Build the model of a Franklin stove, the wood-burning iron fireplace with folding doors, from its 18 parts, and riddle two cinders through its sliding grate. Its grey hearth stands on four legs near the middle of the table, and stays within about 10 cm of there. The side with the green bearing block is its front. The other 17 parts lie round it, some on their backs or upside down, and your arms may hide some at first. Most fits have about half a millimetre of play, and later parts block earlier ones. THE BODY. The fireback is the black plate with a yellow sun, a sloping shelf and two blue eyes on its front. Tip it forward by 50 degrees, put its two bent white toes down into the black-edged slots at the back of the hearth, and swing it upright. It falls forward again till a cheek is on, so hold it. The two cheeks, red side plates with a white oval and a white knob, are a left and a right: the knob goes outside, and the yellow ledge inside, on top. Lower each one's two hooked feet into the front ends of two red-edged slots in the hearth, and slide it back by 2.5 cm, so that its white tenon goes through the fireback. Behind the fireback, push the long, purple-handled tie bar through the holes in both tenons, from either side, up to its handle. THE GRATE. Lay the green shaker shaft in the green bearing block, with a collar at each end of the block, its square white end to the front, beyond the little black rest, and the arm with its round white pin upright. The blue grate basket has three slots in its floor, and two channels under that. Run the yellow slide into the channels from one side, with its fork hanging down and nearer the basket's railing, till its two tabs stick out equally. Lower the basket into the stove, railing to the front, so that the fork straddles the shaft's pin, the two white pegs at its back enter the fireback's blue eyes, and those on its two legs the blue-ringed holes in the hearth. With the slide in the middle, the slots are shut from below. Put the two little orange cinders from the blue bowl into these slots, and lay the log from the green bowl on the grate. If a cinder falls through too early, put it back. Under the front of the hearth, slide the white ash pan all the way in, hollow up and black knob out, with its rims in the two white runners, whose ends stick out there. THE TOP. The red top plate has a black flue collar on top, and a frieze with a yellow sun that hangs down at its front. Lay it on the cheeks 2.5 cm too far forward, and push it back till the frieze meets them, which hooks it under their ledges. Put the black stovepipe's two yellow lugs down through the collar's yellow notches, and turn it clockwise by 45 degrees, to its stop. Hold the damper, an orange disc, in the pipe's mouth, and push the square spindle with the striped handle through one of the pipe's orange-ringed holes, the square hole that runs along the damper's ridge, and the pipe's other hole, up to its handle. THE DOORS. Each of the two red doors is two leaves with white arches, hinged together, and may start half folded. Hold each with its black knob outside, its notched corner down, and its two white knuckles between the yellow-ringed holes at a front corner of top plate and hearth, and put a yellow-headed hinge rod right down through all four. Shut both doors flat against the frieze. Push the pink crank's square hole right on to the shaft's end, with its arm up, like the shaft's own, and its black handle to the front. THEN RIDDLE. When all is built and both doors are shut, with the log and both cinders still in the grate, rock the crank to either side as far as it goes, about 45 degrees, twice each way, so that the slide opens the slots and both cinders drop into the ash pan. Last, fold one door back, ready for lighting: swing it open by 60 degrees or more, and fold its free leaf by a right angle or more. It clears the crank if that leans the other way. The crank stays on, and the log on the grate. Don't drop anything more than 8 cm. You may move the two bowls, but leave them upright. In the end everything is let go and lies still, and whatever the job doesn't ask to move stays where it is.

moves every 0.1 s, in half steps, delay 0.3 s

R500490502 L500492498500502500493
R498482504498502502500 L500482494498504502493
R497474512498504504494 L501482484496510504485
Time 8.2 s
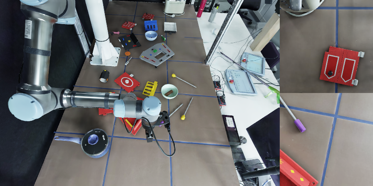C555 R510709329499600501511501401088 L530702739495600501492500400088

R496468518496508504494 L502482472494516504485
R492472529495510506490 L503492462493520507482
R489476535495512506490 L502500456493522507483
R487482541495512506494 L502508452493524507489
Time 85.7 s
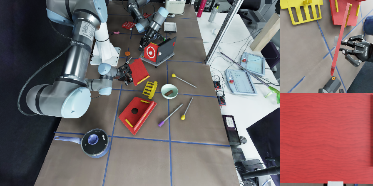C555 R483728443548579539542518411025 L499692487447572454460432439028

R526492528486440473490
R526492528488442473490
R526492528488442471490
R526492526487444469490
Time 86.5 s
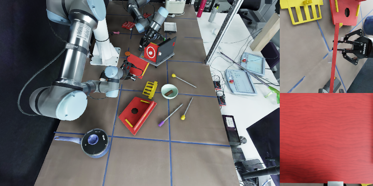C555 R489726450542574552581496441025 L499692487447572454460432439028

R518496519492468479490
R517496517492472479490
R515496517492474481490
R513496515494476480490
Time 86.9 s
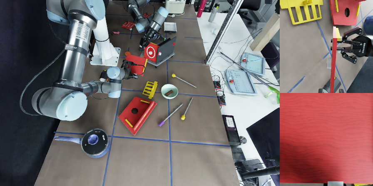C555 R491725452540572556588485455025 L499692487447572454460432439028

R511498513495480484490
R511498511495484484490
R511498511495486486490
R509498509497486488490
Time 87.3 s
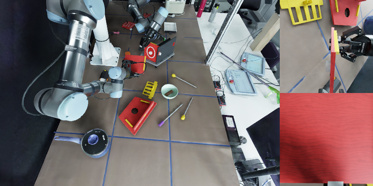C555 R493725454540571558591476466025 L499692487448572454460432439028

R509498509497488488490
R509498509497488488490
R507498509497490490490
R507498507497490490490
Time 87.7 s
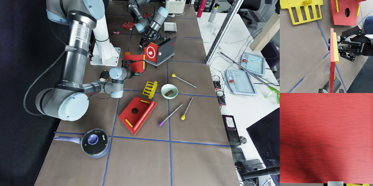C555 R494724455540570559591470473025 L499692487448572454460432439028

R507498507497490490490
R506500505497492492490
R506500505497492492490
R507500507498492494490
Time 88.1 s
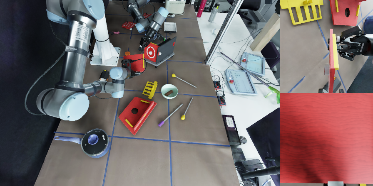C555 R495724456541569560591466477025 L499692487448572454460432439028

R507500507497492492490
R507500507497492492490
R507500507497492492490
R507498507497492492490
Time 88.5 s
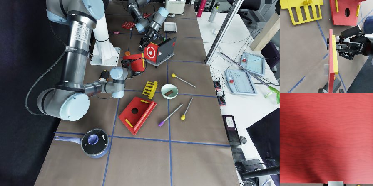C555 R495724456541568560591463481025 L499692487448572454460432439028

R505498508500494494490
R504500506500496496490
R502500504
hold
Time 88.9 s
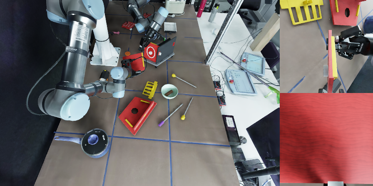C555 R496724457541568561590460485025 L499692487448572454460432439028

hold
hold
L496506496
L491512491
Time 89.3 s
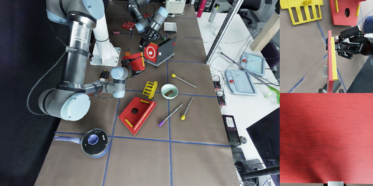C555 R496724457541567562590458486025 L499692487448572454460432439028

L487518487
L483522485
L481522484
L481518484
L483518483
L483516483
L487512487
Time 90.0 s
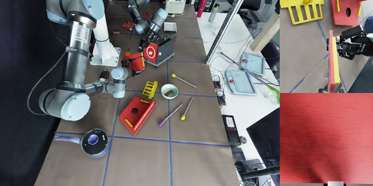C555 R496724458541567562590458486025 L498694486448572454460432438028

L487510487
L487510489
L487510489
L487510489
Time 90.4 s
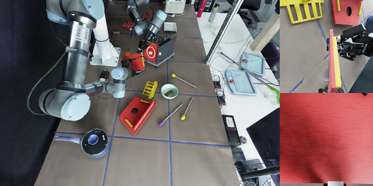C555 R496724458541567562590458486025 L497697484448572454460432438028

L489508489
L489506489
L491506491
L491504491
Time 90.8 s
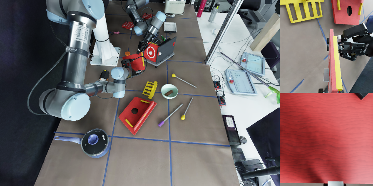C555 R496724458541567562590458486025 L496698484448572454460432438028

L491504491
L491504491
L491504491
L491504493
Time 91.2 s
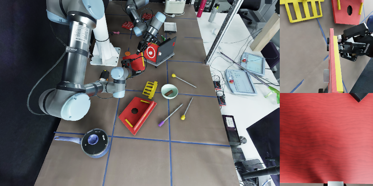C555 R496724457541567562590458486025 L495699483448572454460432438028

L491504493
L491504493
L491504493
L491504493
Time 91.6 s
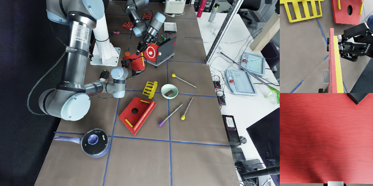C555 R496724457541567562590458486025 L495700482448572454460432438028

L491504493
L491504493
L491502493
L491502493
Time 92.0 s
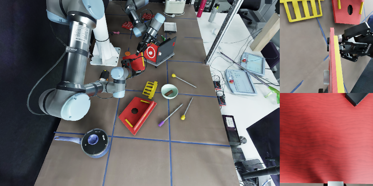C555 R496724457541567562590458486025 L494700482448572454460432438028

L494500495
L494498495498502500472
L496498494498502500472
L496498494498502500472
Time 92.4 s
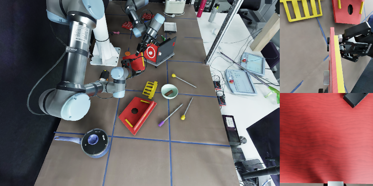C555 R496724458541567562590458486025 L494701482448572454460432438028

L496498496
L496498496498500500486
L496498498500500500491
L498498498500500500491
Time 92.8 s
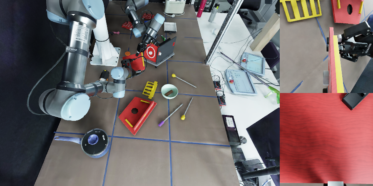C555 R496724457541567562590458486025 L493701481448572454460432439012

L498500500500500500491
hold
hold
hold
